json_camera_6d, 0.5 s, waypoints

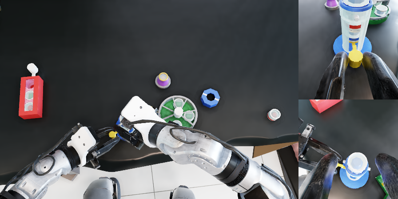R -53 43 627, -65 -24 72, 61 -74 30, 45. L -94 91 693, 73 -36 58, 59 75 -28, 16. Camera 723, 0 -35 -94
{"right": {"position": [-0.053, 0.043, 0.627], "rotation": [-0.453, -0.632, -0.629, 0.607, -0.735, 0.301], "gripper": 0.045}, "left": {"position": [-0.094, 0.091, 0.693], "rotation": [0.338, -0.555, -0.760, 0.594, 0.752, -0.284], "gripper": 0.016}}

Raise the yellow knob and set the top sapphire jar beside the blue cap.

{"right": {"position": [-0.056, 0.044, 0.647], "rotation": [-0.461, -0.625, -0.630, 0.611, -0.739, 0.285], "gripper": 0.044}, "left": {"position": [-0.094, 0.091, 0.693], "rotation": [0.338, -0.554, -0.761, 0.594, 0.753, -0.284], "gripper": 0.000}}
